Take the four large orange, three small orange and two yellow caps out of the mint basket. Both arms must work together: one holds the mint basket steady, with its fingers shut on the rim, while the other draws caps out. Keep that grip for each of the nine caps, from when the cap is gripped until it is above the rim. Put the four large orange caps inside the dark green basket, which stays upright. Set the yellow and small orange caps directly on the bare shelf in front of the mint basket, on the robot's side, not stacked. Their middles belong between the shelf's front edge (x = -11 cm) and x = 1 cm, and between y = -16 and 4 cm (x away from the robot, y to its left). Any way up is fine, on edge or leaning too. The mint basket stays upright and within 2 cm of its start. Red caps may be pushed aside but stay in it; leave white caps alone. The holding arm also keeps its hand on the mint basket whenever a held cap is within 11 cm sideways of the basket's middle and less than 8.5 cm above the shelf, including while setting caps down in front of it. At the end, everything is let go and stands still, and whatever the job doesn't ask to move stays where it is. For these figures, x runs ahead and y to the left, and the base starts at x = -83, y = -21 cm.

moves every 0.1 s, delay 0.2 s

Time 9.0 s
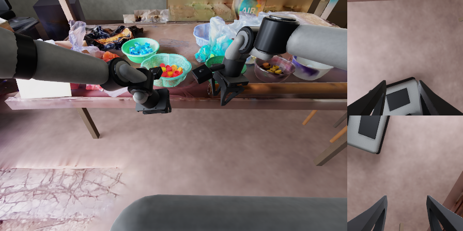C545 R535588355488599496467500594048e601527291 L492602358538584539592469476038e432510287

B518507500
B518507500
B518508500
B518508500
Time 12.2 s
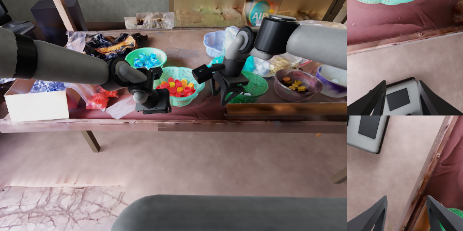C546 R540588351488599496467500594048e606527287 L497602354538584539592469476038e437510283

B518508500
B519507500
B519507500
B519507500
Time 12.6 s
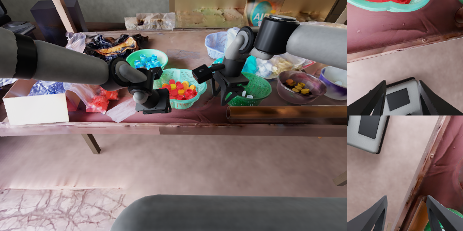C546 R538589351488599496467500595048e604529287 L495603354538584539592469476038e435512283

B518508500
B518508500
B518508500
B518508500
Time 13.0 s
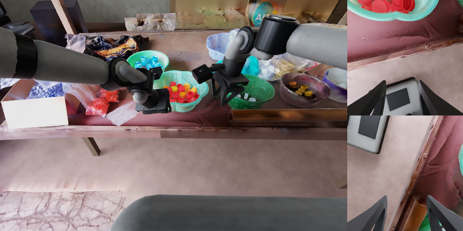C546 R535591356488599496467500595048e601531291 L492605358538584539592469476038e432513288

B518508500
B518508500
B518507500
B518507500
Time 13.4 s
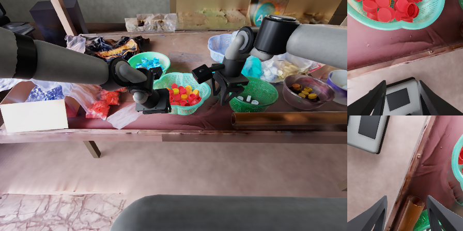C546 R538589355488599496467500594048e604528291 L495603358538584539592469476038e435511287

B518507500
B518508500
B518508500
B519508500
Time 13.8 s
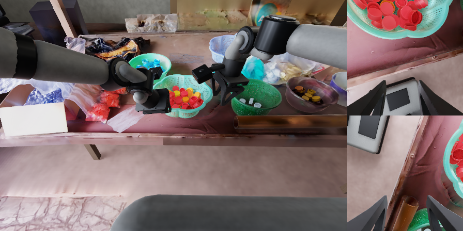C547 R534591353488599496467500594048e600530289 L491605355538584539592469476038e431513284

B519508500
B519507500
B518508500
B518507500
